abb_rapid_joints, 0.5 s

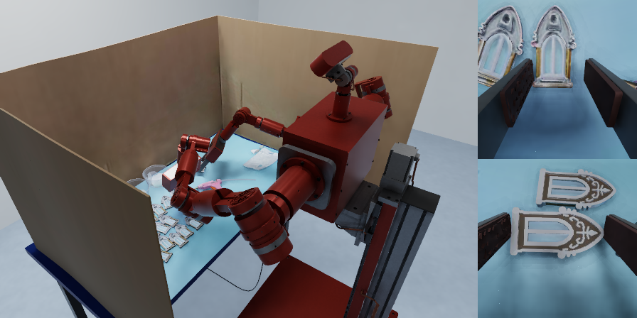R joints 151 -95 -108 -43 23 69 -14, 628 -115 29, 50 30 -81, 49 -87 -2, 78. L joints -141 -104 152 -55 -27 80 -56, 563 88 37, 29 -10 -95, -5 -99 9, 43. Camera -256 804 924, 49 -67 -56, -81 -59 0
T_ROB_R: MoveAbsJ [151.2,-95.3,-107.6,-42.7,22.6,68.7,-13.7], vmax, fine, tool0;
T_ROB_R: g_MoveTo 78.4;
T_ROB_L: MoveAbsJ [-141.1,-104.4,152.0,-55.0,-26.8,79.7,-56.0], vmax, fine, tool0;
T_ROB_L: g_MoveTo 43.2;

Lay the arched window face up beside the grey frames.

T_ROB_R: MoveAbsJ [150.6,-96.0,-105.7,-42.0,20.6,68.1,-14.9], vmax, fine, tool0;
T_ROB_R: g_MoveTo 67.5;
T_ROB_L: MoveAbsJ [-138.9,-106.4,151.3,-54.5,-20.6,81.2,-54.7], vmax, fine, tool0;
T_ROB_L: g_MoveTo 42.1;
